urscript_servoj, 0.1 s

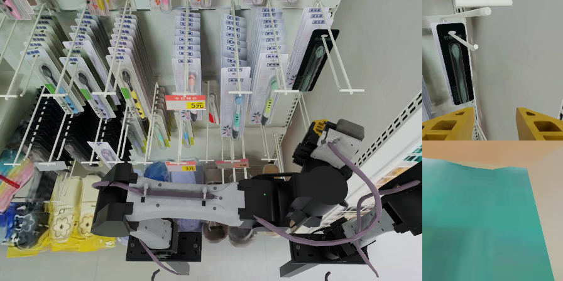R joints -65 91 94 -60 -47 -47, 270 -508 789, 83 -1 -56, -2 -100 -2, 94. L joints -90 79 71 7 -64 0, 148 -139 888, 90 -44 0, -44 -90 -2, 32. Camera -151 80 1371, 49 2 -87, 1 -100 -2
servoj([-1.1261, 1.5826, 1.6395, -1.0503, -0.8282, -0.8274]) # right
rq_move(0) # right
servoj([-1.5779, 1.3815, 1.2319, 0.1291, -1.1160, -0.0014]) # left
rq_move(168) # left

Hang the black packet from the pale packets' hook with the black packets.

servoj([-1.5784, 1.3828, 1.2291, 0.1173, -1.1186, -0.0184]) # left
rq_move(171) # left
